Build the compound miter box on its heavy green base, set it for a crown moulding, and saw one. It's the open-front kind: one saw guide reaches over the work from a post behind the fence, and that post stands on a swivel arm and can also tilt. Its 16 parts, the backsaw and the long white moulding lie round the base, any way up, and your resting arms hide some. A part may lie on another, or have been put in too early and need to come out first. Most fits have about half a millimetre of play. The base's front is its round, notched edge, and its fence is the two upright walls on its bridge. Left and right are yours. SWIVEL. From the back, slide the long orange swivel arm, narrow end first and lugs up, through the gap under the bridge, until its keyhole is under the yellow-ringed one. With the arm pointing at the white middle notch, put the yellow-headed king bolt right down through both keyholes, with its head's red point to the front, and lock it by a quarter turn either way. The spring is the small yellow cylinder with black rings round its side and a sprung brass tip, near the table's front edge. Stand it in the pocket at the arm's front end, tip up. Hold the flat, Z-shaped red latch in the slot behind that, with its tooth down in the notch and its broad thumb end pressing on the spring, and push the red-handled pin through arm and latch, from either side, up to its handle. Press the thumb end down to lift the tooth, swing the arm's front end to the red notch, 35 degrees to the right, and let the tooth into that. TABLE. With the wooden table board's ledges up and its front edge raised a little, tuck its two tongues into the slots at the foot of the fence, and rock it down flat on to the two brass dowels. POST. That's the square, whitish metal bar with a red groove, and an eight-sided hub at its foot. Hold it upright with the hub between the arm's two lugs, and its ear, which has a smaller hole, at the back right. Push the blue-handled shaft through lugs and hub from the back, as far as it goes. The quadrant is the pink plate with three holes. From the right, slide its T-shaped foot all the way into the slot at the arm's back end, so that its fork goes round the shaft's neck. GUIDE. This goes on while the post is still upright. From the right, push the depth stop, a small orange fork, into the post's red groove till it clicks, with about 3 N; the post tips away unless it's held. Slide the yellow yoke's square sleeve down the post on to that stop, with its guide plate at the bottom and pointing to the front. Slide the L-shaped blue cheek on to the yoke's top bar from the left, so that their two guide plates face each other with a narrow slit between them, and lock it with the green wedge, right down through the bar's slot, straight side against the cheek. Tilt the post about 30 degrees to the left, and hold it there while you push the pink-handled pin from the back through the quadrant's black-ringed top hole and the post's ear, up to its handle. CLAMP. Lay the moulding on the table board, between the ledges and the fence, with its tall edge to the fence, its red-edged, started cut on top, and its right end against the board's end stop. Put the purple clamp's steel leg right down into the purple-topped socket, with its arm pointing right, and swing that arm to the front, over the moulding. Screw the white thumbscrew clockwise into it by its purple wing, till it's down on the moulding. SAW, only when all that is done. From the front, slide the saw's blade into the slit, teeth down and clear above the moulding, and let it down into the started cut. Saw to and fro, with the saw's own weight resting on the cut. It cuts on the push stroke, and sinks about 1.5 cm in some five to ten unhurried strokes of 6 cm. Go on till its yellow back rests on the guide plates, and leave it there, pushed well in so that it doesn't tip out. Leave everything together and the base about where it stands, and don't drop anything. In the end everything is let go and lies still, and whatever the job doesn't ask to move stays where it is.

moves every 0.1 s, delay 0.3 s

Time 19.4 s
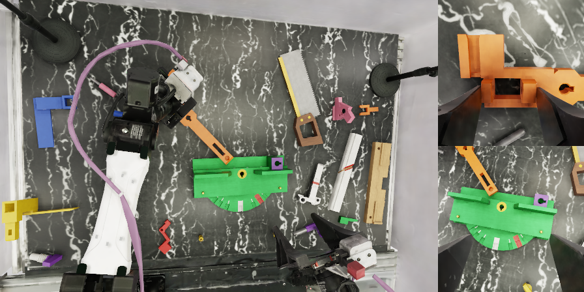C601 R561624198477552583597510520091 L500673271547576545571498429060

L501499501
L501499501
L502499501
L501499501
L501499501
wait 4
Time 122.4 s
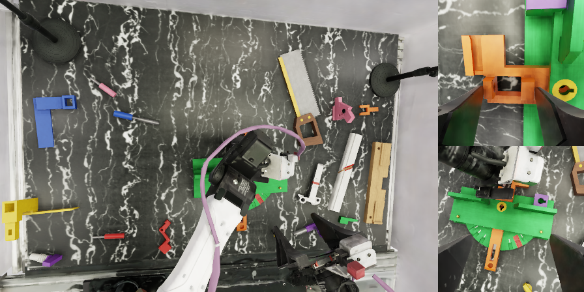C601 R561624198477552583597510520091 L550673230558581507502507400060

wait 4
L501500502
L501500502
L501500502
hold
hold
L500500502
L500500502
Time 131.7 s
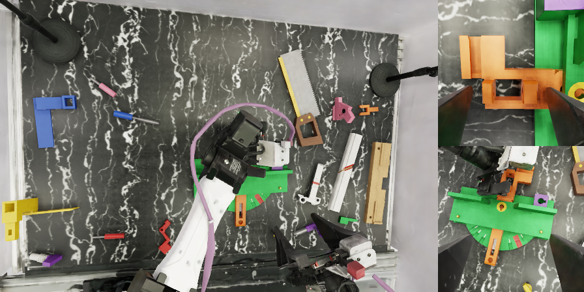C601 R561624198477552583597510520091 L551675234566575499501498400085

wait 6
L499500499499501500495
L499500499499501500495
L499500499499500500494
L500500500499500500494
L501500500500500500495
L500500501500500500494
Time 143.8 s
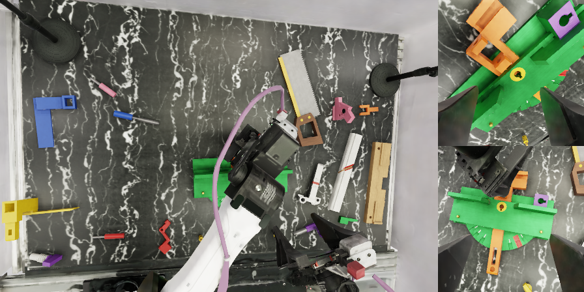C601 R561624198477552583597510520091 L548659227536593512579477443071

L491523492493474516500
L492522493494475515500
L490524493495475515500
L489524494495475515500
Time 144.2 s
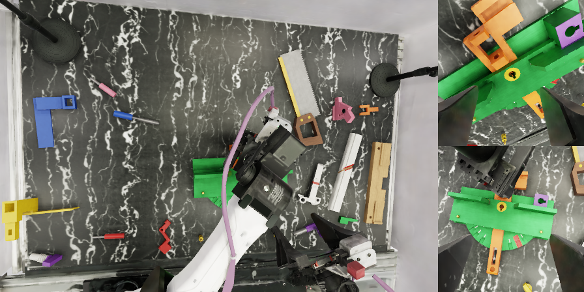C601 R561624198477552583597510520091 L549660227527595514590480462071

L490524496497475515500
L491524497497476514500
L490525497498478514500
L490524497498480514500
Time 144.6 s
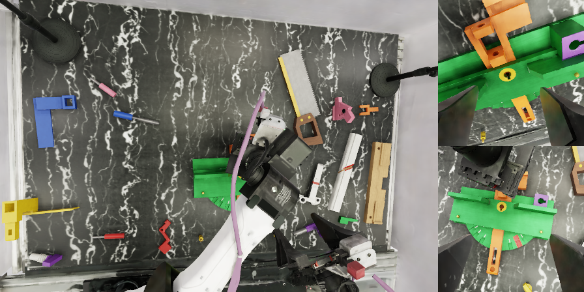C601 R561624198477552583597510520091 L549662226518597517597485482071

L489525498499483513500
L489526499499486512500
L488527498499488512500
L487527497498492512500
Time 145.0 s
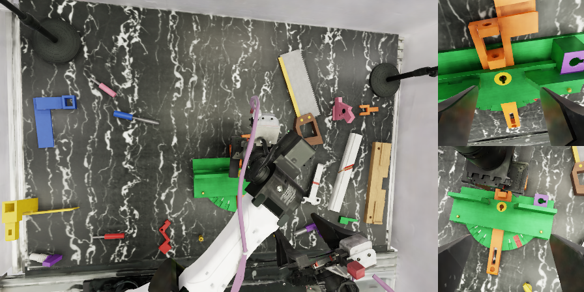C601 R561624198477552583597510520091 L549664227512597519599488500071

L486527495497494512500
L487526495497496511500
L487526495497497511500
L487526495497498511500
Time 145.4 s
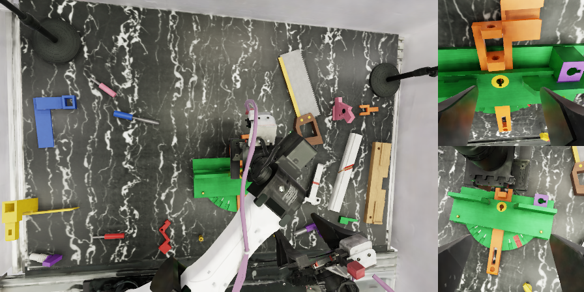C601 R561624198477552583597510520091 L549664227509597521599489507071

L487525495497498511500
L489522496497499510500
L491515497498499507500
L494506498499499504500
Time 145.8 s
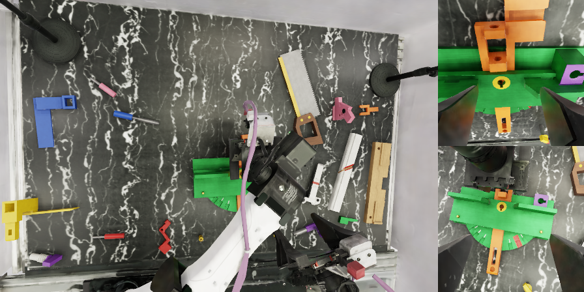C601 R561624198477552583597510520091 L548667227505598521599493509071

L496498499
L499494500
L500494500
L501494500
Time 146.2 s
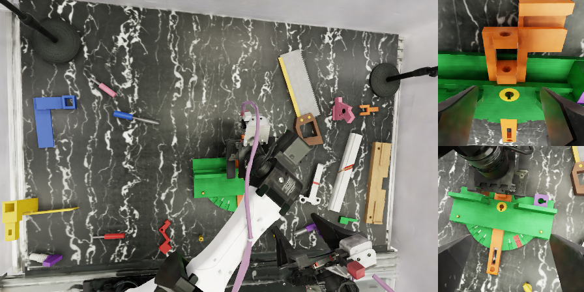C601 R561624198477552583597510520091 L546673226499598519599500510071

L502494501
L502494501
L502494502
L502495502
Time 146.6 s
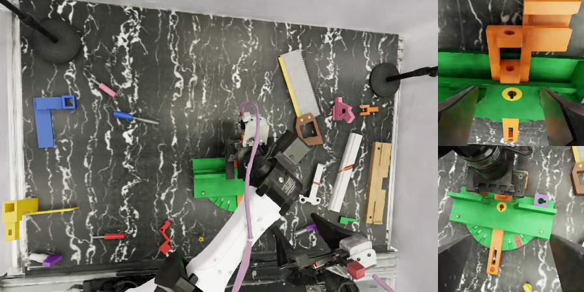C601 R561624198477552583597510520091 L545673226497598518599501510071

L502495502
L502496501
L501496501
L500497501
L500498501
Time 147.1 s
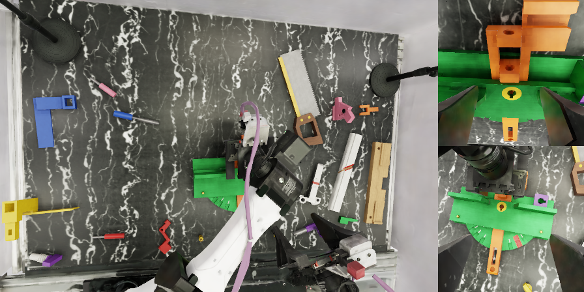C601 R561624198477552583597510520091 L545672226498598519599500510071

L500498501
L500498501
L500498501
L500498501
L500498501
hold
hold
L501498500
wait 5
L499502499
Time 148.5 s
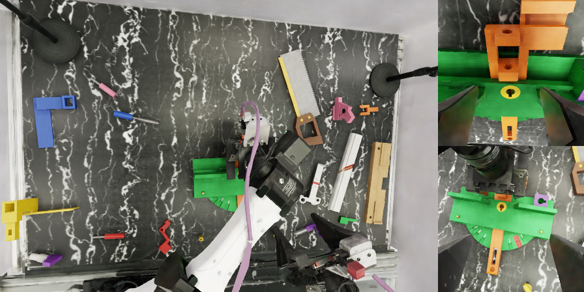C601 R561624198477552583597510520091 L546671226499598519599499510071

L499502499
L499506500
L499511500
L499514501
L500515502
L501514504
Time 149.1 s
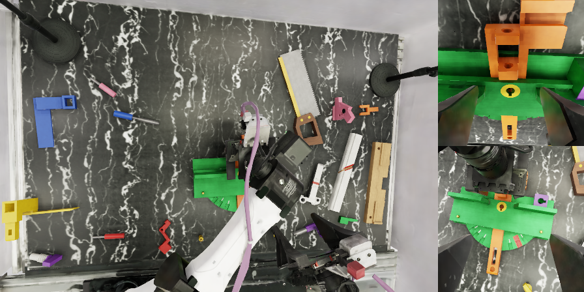C601 R561624198477552583597510520091 L546672226499598519599499510071

L501513505
L501513505
L500512505
L499513505
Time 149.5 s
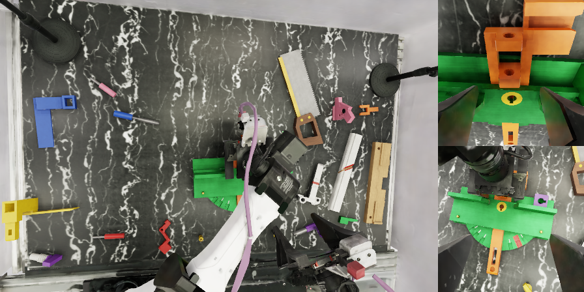C601 R561624198477552583597510520091 L545676226498598518599500510071

L499514504
L498511504
L498512504
L497514504
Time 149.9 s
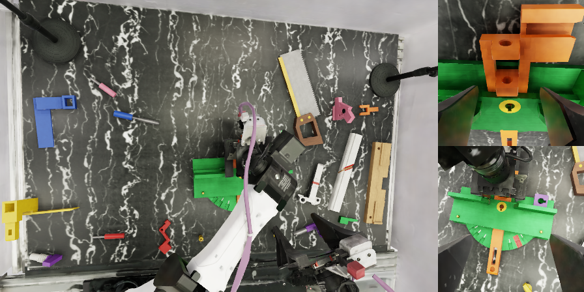C601 R561624198477552583597510520091 L546678226499598519600499510071

L497513503
L497511503
L497509503
L497509502
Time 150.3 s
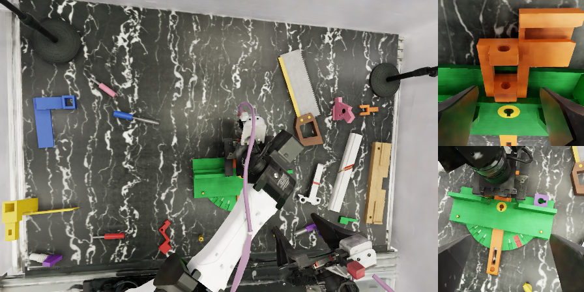C601 R561624198477552583597510520091 L546679227499598519600499510071

L497509502
L497509502
L497508501
L497508501
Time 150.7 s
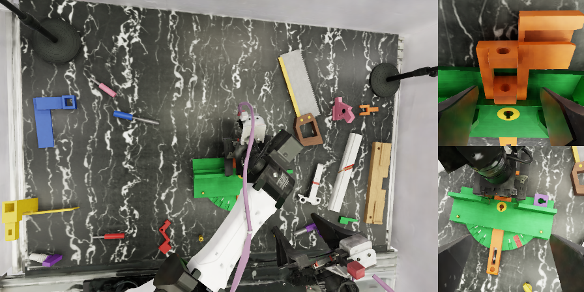C601 R561624198477552583597510520091 L546680227500598519600498510071

L498508499
L499507499
L500506499
L500505499
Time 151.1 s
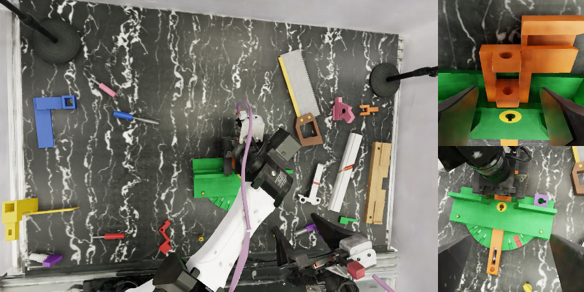C601 R561624198477552583597510520091 L545680228499598520599499510071

L500505499
L500505499
L500504499
L500503499
hold
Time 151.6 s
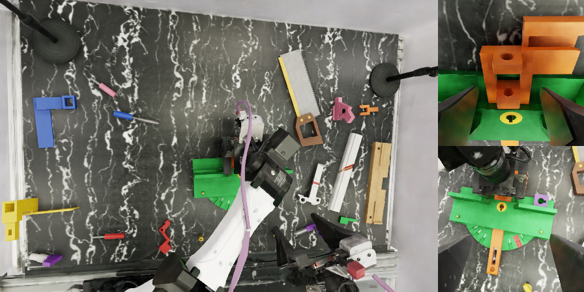C601 R561624198477552583597510520091 L545681228499598519600499510071

hold
L501499500500500500495
L501499500500500500495
L501499500500500500494
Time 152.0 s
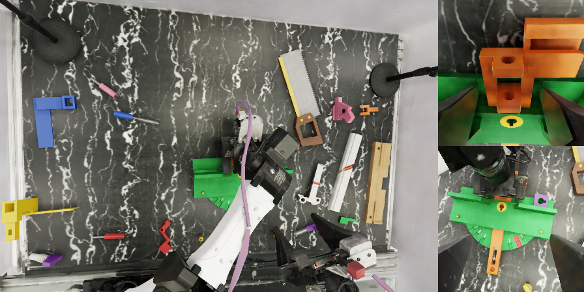C601 R561624198477552583597510520091 L545682228499598519600500510071

L501499500500500500494
L501498500500500500495
L501498500500500500494
L501498501501500500494
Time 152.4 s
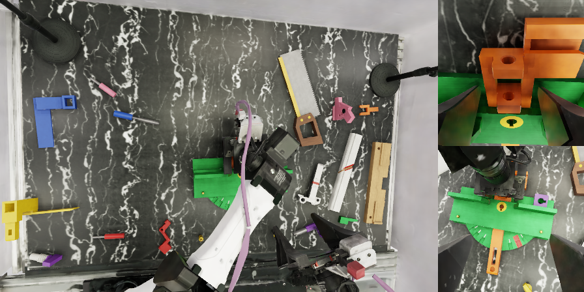C601 R561624198477552583597510520091 L545682227499598518600500510064

L501498501501500500494
L501498501501500500494
L500498501501500500494
L500498502501500500494
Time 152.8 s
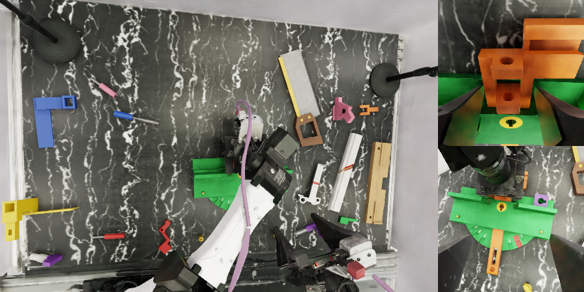C601 R561624198477552583597510520091 L545682228499598518600499510057

L500498502501500500494
L500498501501500500494
L500499501500500500494
L500499501500500500494
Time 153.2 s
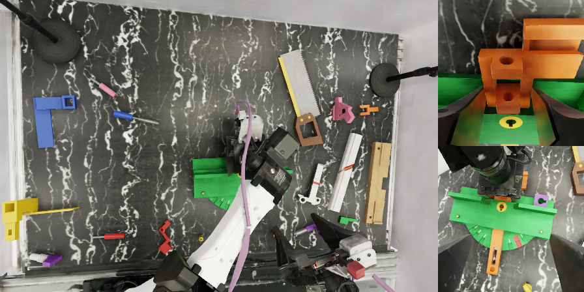C601 R561624198477552583597510520091 L545682228499598519600499510049

L499499501500499500495
L500499500500500500495
L500500499500500500507
hold
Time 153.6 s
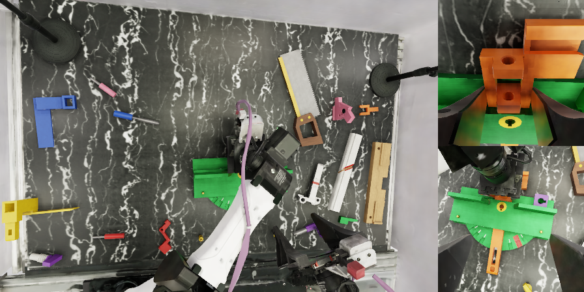C601 R561624198477552583597510520091 L546682228499598519600499510048

hold
hold
L500499501
L500499503501501500500
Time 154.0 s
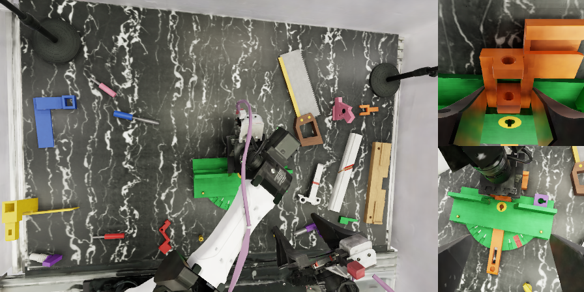C601 R561624198477552583597510520091 L546682228499598519600499510048

L501499504
L501499505501503500500
L502499506501503500500
L502499506501504500500
L501500504
L500499503
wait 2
